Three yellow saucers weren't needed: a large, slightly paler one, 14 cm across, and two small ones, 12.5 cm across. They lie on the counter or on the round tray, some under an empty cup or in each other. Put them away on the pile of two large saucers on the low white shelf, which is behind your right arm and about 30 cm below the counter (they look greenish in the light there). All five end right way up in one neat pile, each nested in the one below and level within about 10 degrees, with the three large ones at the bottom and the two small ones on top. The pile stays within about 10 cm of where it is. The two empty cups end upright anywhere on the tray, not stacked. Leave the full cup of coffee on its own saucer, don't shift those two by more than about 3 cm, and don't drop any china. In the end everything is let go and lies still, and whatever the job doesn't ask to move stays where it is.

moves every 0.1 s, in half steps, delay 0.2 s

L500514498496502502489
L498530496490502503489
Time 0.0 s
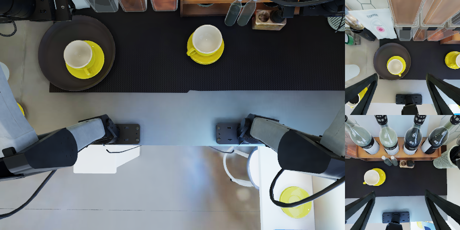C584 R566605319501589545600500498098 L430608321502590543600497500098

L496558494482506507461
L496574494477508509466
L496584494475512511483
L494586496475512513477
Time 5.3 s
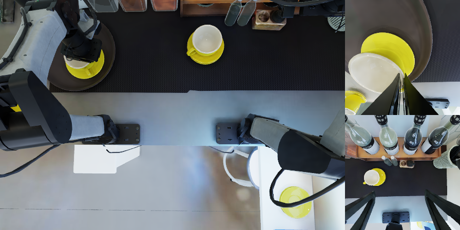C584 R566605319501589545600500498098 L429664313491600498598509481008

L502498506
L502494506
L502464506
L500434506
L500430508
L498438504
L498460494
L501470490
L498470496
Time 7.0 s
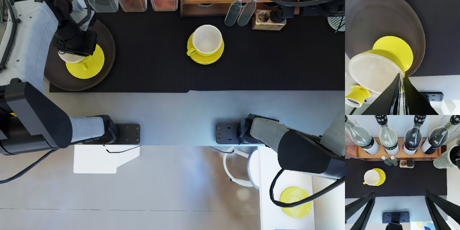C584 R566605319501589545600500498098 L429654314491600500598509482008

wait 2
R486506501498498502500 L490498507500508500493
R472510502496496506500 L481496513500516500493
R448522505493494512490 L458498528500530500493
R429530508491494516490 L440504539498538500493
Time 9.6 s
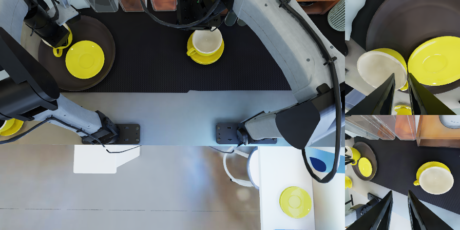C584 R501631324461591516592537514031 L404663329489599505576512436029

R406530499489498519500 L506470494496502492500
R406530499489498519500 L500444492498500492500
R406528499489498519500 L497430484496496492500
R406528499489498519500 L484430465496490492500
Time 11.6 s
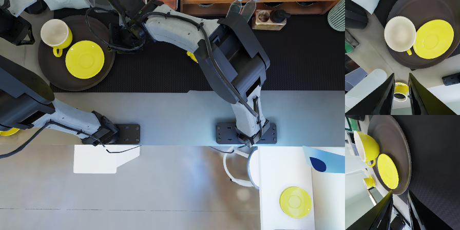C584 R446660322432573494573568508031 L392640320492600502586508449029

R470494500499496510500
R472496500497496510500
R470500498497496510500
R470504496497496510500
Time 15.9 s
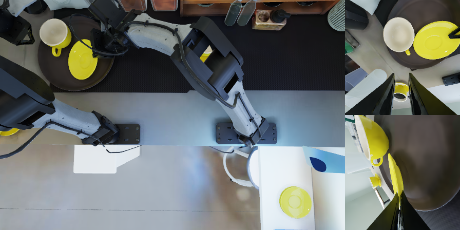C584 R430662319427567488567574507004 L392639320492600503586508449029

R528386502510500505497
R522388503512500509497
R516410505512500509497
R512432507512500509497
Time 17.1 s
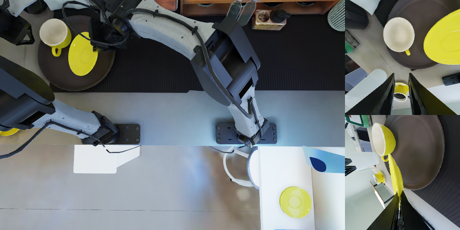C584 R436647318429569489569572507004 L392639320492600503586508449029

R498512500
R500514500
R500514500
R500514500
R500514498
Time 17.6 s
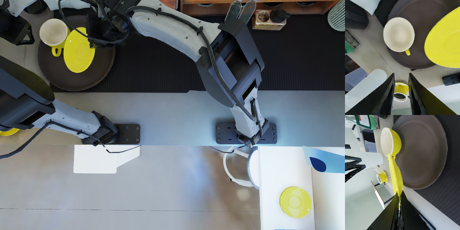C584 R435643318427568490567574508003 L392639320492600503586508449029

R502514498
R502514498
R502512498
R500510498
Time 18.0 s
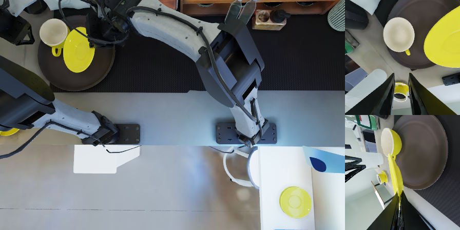C584 R435644319427567491567574509003 L392639320492600503586508449029

R500510498
R500506500
R500506500
R500506500
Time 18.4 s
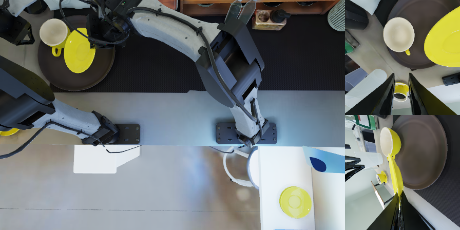C584 R435644318427568491567574508003 L392639320492600503586508449029

R500506500
R500506500
R512496501498506498497
R524488501498512496497
R548472501498522496497
R568444504500530498497
R578412506504536502497
R577400512508538506497
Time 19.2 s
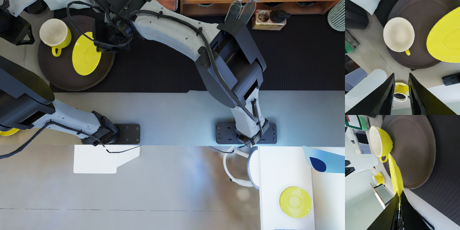C584 R438649318430571491571570503003 L392639320492600503586508449029

R580412510508538506497
R582434507504536502497
R588452505502536500497
R590458505502536500497
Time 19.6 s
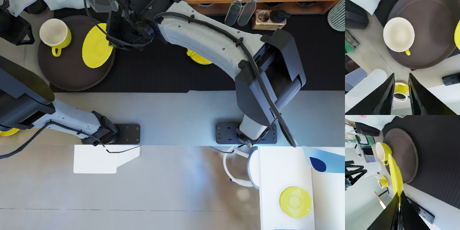C584 R453639318430571504571570489003 L392639320492600503586508449029

R592460503502534500497
R590460503502534500497
R592464501504534500497
R594472497502532498497
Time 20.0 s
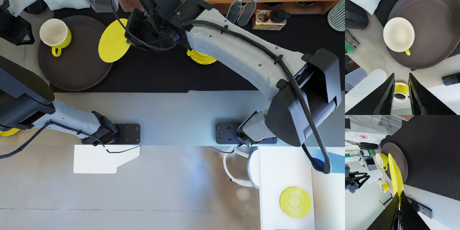C584 R468635318433572516568569476003 L392639320492600503586508449029

R597478493502532498497
R596480495502534498497
R597484493502534498497
R597484493502534498497
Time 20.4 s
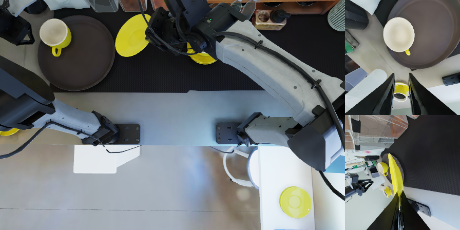C584 R482632318436572526564569465003 L392639320492600503586508449029

R597488493502534498497
R597490491502534498497
R597494489502534498497
R597494489502534498497
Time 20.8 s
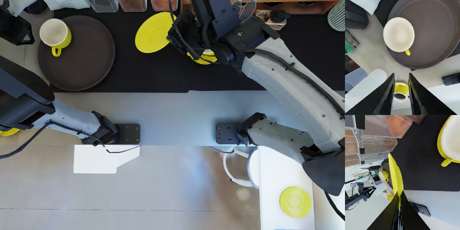C584 R497631317442572537557569455003 L392639320492600503586508449029

R597496487502534498497
R597498487502536498497
R597500483502536498497
R593502483502536498497
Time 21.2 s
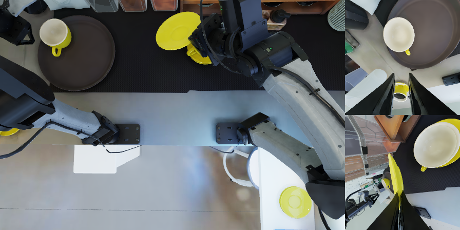C584 R512630315448572547547570446003 L392639320492600503586508449029

R593504479504538498497
R593508479504538498497
R587508479502536498497
R585508479502538498497
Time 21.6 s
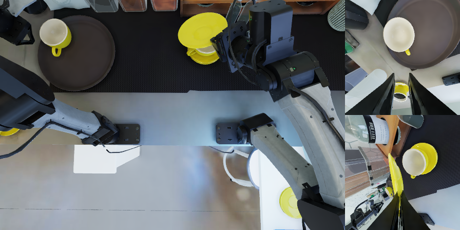C584 R527631313458570558535571439003 L392639320492600503586508449029

R585510477502538496497
R588514471502540496497
R590514469502542496497
R588516467502544496497
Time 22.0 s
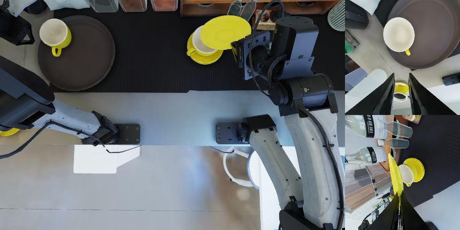C584 R542632309471569567522573435003 L392639320492600503586508449029

R586518465502544494497
R584520463502544494497
R584522463502544494497
R582524461500544494497
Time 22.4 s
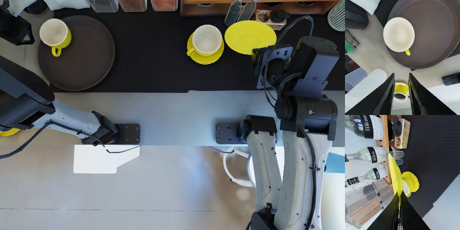C584 R554633305487567573507575434003 L392639320492600503586508449029

R578524460498542492497
R572520458498540492497
R570520458498540492497
R569520454498540492497
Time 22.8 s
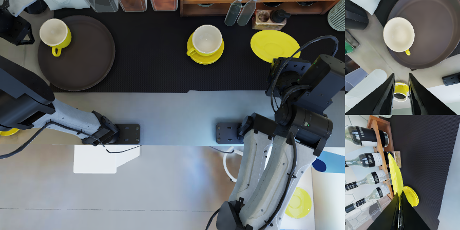C584 R569637298510566574488575435003 L392639320492600503586508449029

R569522454499540490497
R565520450499540490497
R565518450499540490497 L502500500
R563512447499540490497 L518500501
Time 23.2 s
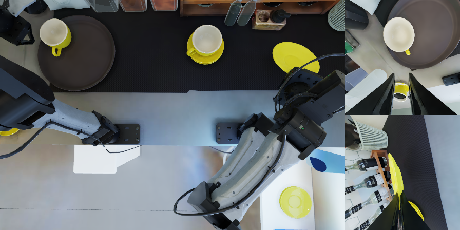C584 R584642289533567567470574440003 L392639320492600503586508449029

R563512447499538490497 L536498502498504500500
R561506445499538488497 L562498503494506498500
R563504443501538486497 L586498505492508498500
R561500441501536486497 L598498499490506495500
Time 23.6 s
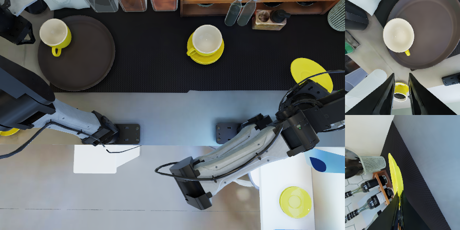C584 R594646279550568554454573450003 L394639321492600503585509448029

R559498439501536484497 L599498493490504497500
R558496437499536484497 L597500489490504497500
R556496437499534484497 L595500487488502497500
R552494431499534484497 L593502487488502497500
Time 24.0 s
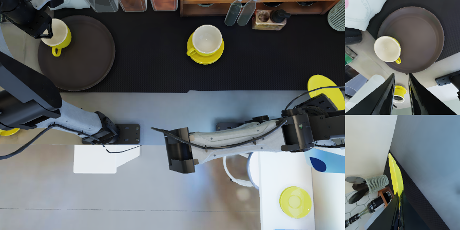C584 R602649267563567539443574464003 L408638324492600501581507442029

R550492427499536484497 L593502487488502497500
R546488424497534484497 L593502485490502499500
R544488424497532484497 L591500483490502499500
R540488420497532482497 L591500483490502499500
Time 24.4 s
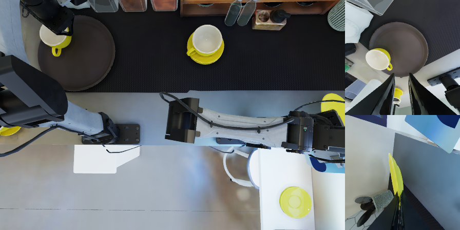C584 R609651254572565522438576480003 L424638325493600498578504437029

R539488416495532482497 L589500481490502499500
R533486416495532482497 L589500483492502500500
R533484416493530482497 L589500485492502500500
R527484413493530482498 L589502487492502500500
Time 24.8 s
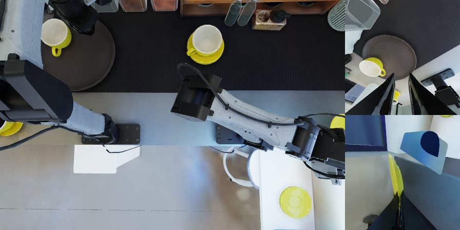C584 R613653241577564506436577496003 L439638324493600496574502432029

R525486411493532484497 L589504489492502500500
R521488409495532484497 L589510489490502499500
R521490407495532484497 L591512487490502499500
R517490405495532484497 L591510487492502500500
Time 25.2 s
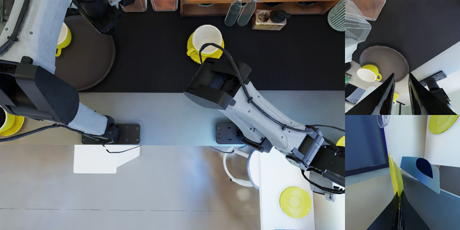C584 R614655227578562491438578508003 L453637324493600496570502428029

R517494407493530486497 L591512485492502500500
R517496407493528486497 L591512483494502500500
R517500409493528488498 L589514483494502500500
R515506409491528487497 L589514483494502500500
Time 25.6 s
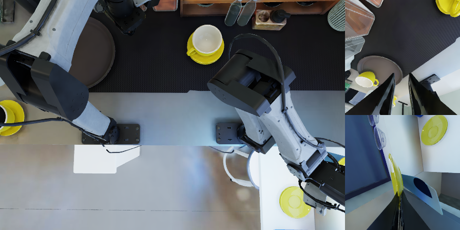C584 R614660213575563480441577523003 L468638323492600496566502425029

R517514411491526489497 L591514485496502500500
R515518411490526491498 L589516483496502502500
R515526417490522493498 L589516481496504502500
R515528419488520495497 L589518481498504500500
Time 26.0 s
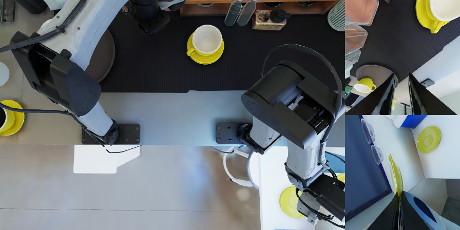C584 R615667202571565472444576534003 L482639322493600497562502422029

R516528421486518495497 L587518483498504500500
R518532425484516495497 L587522481500502500500
R520532427482514495498 L589522485502502500500
R520534429480514495497 L589524483502504500500
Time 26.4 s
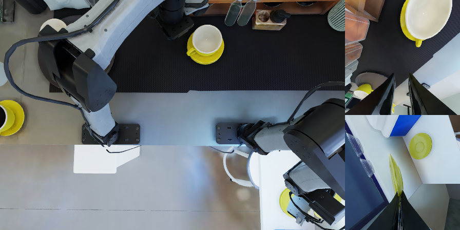C584 R614680195565570469444571543003 L497640320494600499558503418029

R520538435480512497498 L589528487504504500500
R517542439480510497498 L589532487506504500500
R515546443482510499498 L587534487506504500500
R515550447482508499498 L581540488508504502500
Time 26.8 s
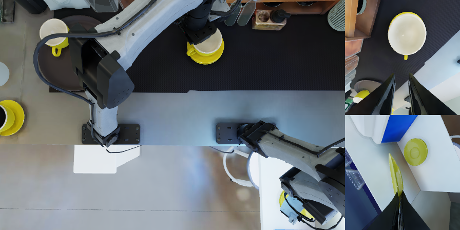C584 R614692190561572467444569546003 L511643318495600501554504416029

R515552451482508499497 L573544492508504504500
R515556455482506499498 L564548494510506507500
R514550459482506497498 L544540498508502506500
R514542461482506497497 L524528501506500504500
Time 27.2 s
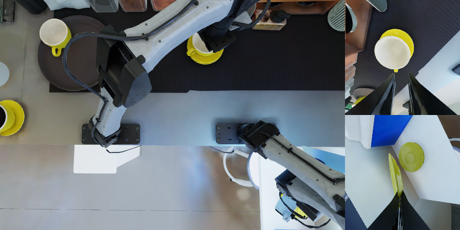C584 R615704187558574465443567547003 L523647315496600504551505414029

R516530465482504495498 L510516503
R514520467484504495497 L506510502
R512514473486504497497 L506512502
R509512478488502497497 L504512502
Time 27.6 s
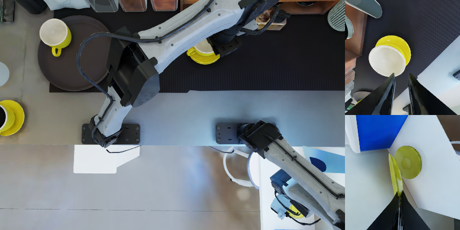C584 R616715184557573462443568546003 L528650315495600506549508413029

R507508482490502499498 L504512502
R505508486492502500498 L504512500
R505508488492502500498 L504510498
R505510488492502500498 L504506498
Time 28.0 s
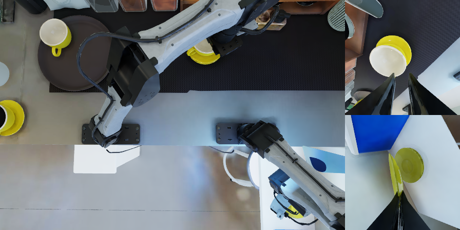C584 R617719182557571460444570545003 L528651315494600507549509414029

R505514488492502500497 L502502498
R505510490492502500498
R505502490492502500498
R505496490494502500498
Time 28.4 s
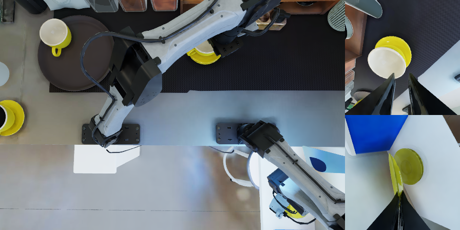C584 R617721181557571459445571544003 L528652315493600507549510414029

R505494490494502500498
R504494492494502500498
R504494492
R502496494
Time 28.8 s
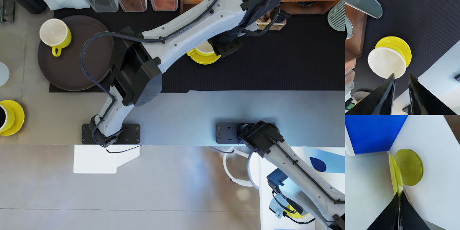C584 R617722181557570458445571544003 L528652315493600507550510414029

R502498496
hold
hold
hold
